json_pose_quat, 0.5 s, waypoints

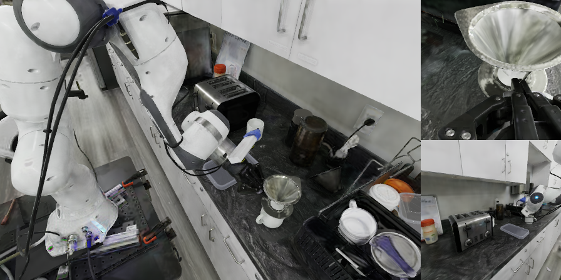R 503 -271 120, 38 -76 -53, -90 -44 -1, 3. Camera 142 -536 719, 38 64 -66, 85 -52 -1
{"arm": {"position": [0.503, -0.271, 0.120], "rotation": [0.253, 0.739, -0.466, 0.415], "gripper": 0.003}}

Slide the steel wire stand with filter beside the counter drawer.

{"arm": {"position": [0.487, -0.165, 0.148], "rotation": [0.228, 0.771, -0.414, 0.426], "gripper": 0.000}}
